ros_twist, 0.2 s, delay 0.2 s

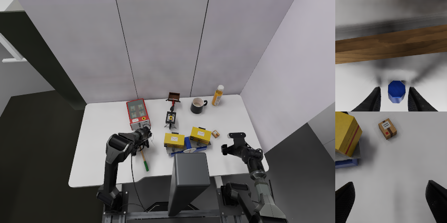R 212 -324 177, 52 2 -86, 3 -100 -1, 82. L 291 269 20, -9 61 -79, -99 -15 -1, 30. Camera -127 34 1072, 55 -3 -84, -5 -100 0

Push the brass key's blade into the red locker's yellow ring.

right_twist: {linear: {x: 0.000, y: 0.000, z: 0.000}, angular: {x: 0.00, y: 0.00, z: 0.00}}
right_gripper: {position: 0.082}
left_twist: {linear: {x: -0.003, y: 0.003, z: 0.001}, angular: {x: 0.00, y: 0.00, z: 0.00}}
left_gripper: {position: 0.026}
